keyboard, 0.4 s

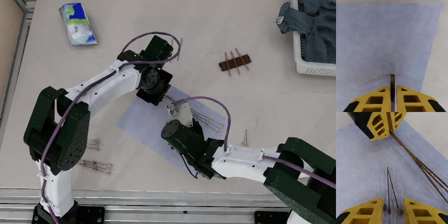R -6 826 281, -27 65 71, 94 2 34, 18. L -50 822 375, 22 97 14, 55 -24 80, 3. Camera 856, -4 93 35, 100 4 0

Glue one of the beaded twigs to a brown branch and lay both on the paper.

R> x18 L> w1 x3
